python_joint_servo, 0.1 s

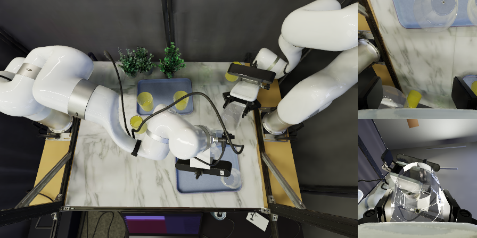R joints -61 7 -17 65 109 -154, -24 -269 232, -81 54 25, -47 -84 28, 67. L joints -15 39 -111 30 54 65, -112 -188 214, 30 -41 -86, 14 91 -39, 88. Camera -282 -56 872, 33 0 -94, 1 -100 0
right.servo_j([-1.066, 0.120, -0.295, 1.127, 1.911, -2.692])
right.gripper.move(0.067)
left.servo_j([-0.267, 0.688, -1.945, 0.517, 0.941, 1.136])
left.gripper.move(0.088)

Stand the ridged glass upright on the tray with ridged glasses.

right.gripper.move(0.046)
left.servo_j([-0.275, 0.727, -2.044, 0.689, 0.988, 1.275])
left.gripper.move(0.089)
